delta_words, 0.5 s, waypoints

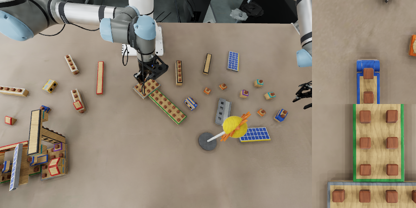R -16 625 437, 0 100 0, -73 0 -69, 53. L 724 583 301, 0 100 0, -72 0 69, 50. Camera 697, 5 90 43, 100 -5 0

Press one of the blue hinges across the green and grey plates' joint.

R right 0 close 1 L left 25 down 82 near 25 tipaway 0 close 1
